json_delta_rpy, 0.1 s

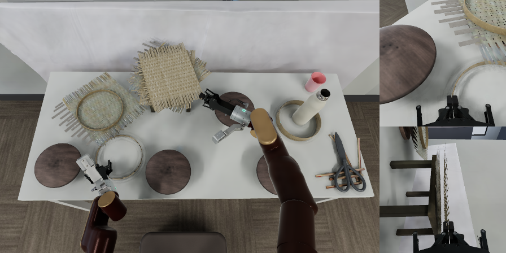R 646 -75 167, 48 88 0, 0 0 100, 2. L 394 329 29, 64 48 -60, 59 -81 -1, 2. Camera 150 -7 994, 40 -2 -91, 1 -100 3

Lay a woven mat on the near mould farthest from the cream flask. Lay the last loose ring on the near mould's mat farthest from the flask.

{"right": {"position": {"x": 0.1, "y": 0.4, "z": 3.8}, "grip": 0.00}, "left": {"position": {"x": -0.1, "y": 0.3, "z": 4.9}, "grip": 0.00}}
